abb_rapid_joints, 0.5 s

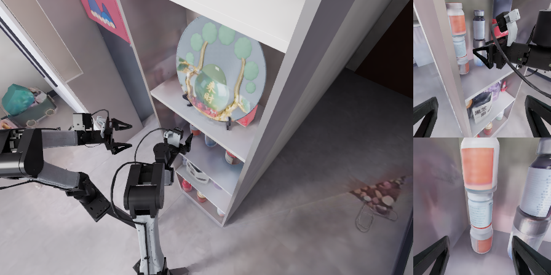R joints 44 133 61 67 26 2, 456 109 149, 95 30 -8, 30 -95 0, 72. L joints 45 80 24 0 77 55, 274 260 185, 77 -60 -19, -61 -79 1, 98. Camera 138 -305 921, 40 35 -85, 66 -75 0
T_ROB_R: MoveAbsJ [43.5,133.1,61.1,66.6,25.7,2.5], vmax, fine, tool0;
T_ROB_R: g_MoveTo 72.1;
T_ROB_L: MoveAbsJ [44.6,80.0,24.0,0.0,76.8,54.9], vmax, fine, tool0;
T_ROB_L: g_MoveTo 98.2;

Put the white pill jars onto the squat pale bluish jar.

Stop;
